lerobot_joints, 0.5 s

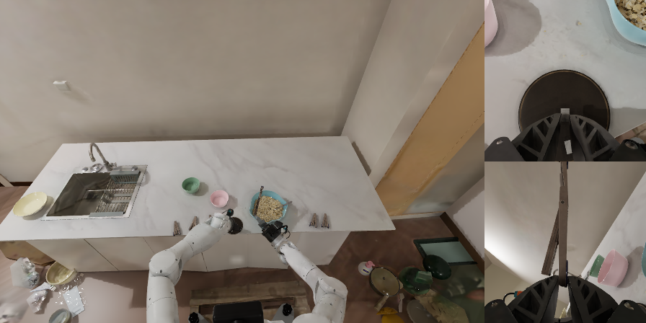R joints -50 -54 21 -56 126 -4 49, 593 -117 135, 77 60 24, 41 -17 -89, 7. L joints 14 -73 6 -58 -100 38 21, 605 14 39, 46 -24 -86, -45 -89 0, 7. Camera -65 -10 1250, 69 -4 -72, -8 -100 -2
{"right_j1.pos": -49.9, "right_j2.pos": -54.3, "right_j3.pos": 20.9, "right_j4.pos": -55.9, "right_j5.pos": 126.0, "right_j6.pos": -4.1, "right_j7.pos": 48.5, "right_grip.pos": 10, "left_j1.pos": 14.3, "left_j2.pos": -72.7, "left_j3.pos": 5.8, "left_j4.pos": -58.5, "left_j5.pos": -99.9, "left_j6.pos": 38.1, "left_j7.pos": 21.0, "left_grip.pos": 10}

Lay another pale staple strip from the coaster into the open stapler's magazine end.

{"right_j1.pos": -49.9, "right_j2.pos": -54.3, "right_j3.pos": 20.9, "right_j4.pos": -56.0, "right_j5.pos": 126.0, "right_j6.pos": -4.2, "right_j7.pos": 48.5, "right_grip.pos": 0, "left_j1.pos": 8.9, "left_j2.pos": -69.3, "left_j3.pos": 1.2, "left_j4.pos": -66.7, "left_j5.pos": -108.2, "left_j6.pos": 44.3, "left_j7.pos": 30.7, "left_grip.pos": 3}
